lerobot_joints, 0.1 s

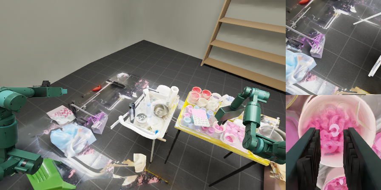R joints -66 74 132 -72 -4 102 -44, 529 -538 85, -1 0 -100, 25 -97 0, 18. L joints 53 74 -86 -118 -4 107 -19, 553 476 357, 75 0 -67, 1 -100 0, 80. Torso joints 160. Base. Camera 57 2 825, 71 0 -70, 0 -100 0
{"right_j1.pos": -65.7, "right_j2.pos": 73.7, "right_j3.pos": 131.6, "right_j4.pos": -72.2, "right_j5.pos": -4.3, "right_j6.pos": 101.8, "right_j7.pos": -44.2, "right_grip.pos": 22, "left_j1.pos": 53.1, "left_j2.pos": 74.4, "left_j3.pos": -86.5, "left_j4.pos": -118.0, "left_j5.pos": -3.8, "left_j6.pos": 107.4, "left_j7.pos": -19.0, "left_grip.pos": 100, "t1.pos": 160.2, "forward.pos": 0.0, "left.pos": 0.0, "turn_left.pos": 0.0}

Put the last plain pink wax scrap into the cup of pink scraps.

{"right_j1.pos": -62.3, "right_j2.pos": 74.0, "right_j3.pos": 130.1, "right_j4.pos": -74.3, "right_j5.pos": -6.2, "right_j6.pos": 106.0, "right_j7.pos": -42.2, "right_grip.pos": 22, "left_j1.pos": 53.1, "left_j2.pos": 74.4, "left_j3.pos": -86.5, "left_j4.pos": -118.0, "left_j5.pos": -3.8, "left_j6.pos": 107.4, "left_j7.pos": -19.0, "left_grip.pos": 100, "t1.pos": 160.2, "forward.pos": 0.0, "left.pos": 0.0, "turn_left.pos": 0.0}
